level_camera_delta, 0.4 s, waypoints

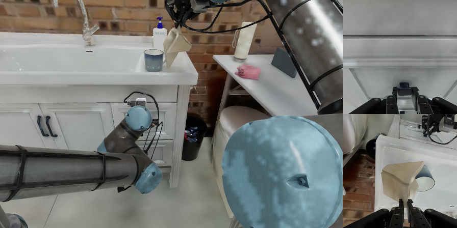R 31 105 704, -20 77 61, -95 -1 -30, 9. L -103 523 655, -8 67 74, 99 0 10, 29. Camera 897, 3 58 82, 100 -5 0

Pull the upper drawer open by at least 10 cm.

R494504474494493497491 L506500439500500500482
